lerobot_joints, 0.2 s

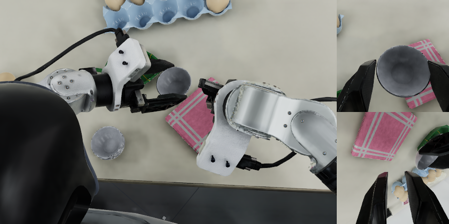R joints -36 -60 21 -34 -32 -24 70, 251 -84 106, 40 42 -81, 14 85 51, 19. L joints -44 42 -27 -21 -39 52 -21, 293 -4 83, 38 -76 -52, -89 -45 0, 56. Camera -17 -195 727, 36 27 -89, 12 -96 -24
{"right_j1.pos": -35.6, "right_j2.pos": -59.5, "right_j3.pos": 21.3, "right_j4.pos": -34.4, "right_j5.pos": -31.5, "right_j6.pos": -23.8, "right_j7.pos": 70.3, "right_grip.pos": 23, "left_j1.pos": -43.8, "left_j2.pos": 42.1, "left_j3.pos": -26.6, "left_j4.pos": -20.6, "left_j5.pos": -38.8, "left_j6.pos": 51.9, "left_j7.pos": -21.0, "left_grip.pos": 68}

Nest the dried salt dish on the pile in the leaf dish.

{"right_j1.pos": -35.5, "right_j2.pos": -59.5, "right_j3.pos": 21.2, "right_j4.pos": -34.4, "right_j5.pos": -31.5, "right_j6.pos": -23.8, "right_j7.pos": 70.3, "right_grip.pos": 24, "left_j1.pos": -41.0, "left_j2.pos": 46.3, "left_j3.pos": -18.4, "left_j4.pos": -14.3, "left_j5.pos": -39.8, "left_j6.pos": 49.1, "left_j7.pos": -22.0, "left_grip.pos": 55}
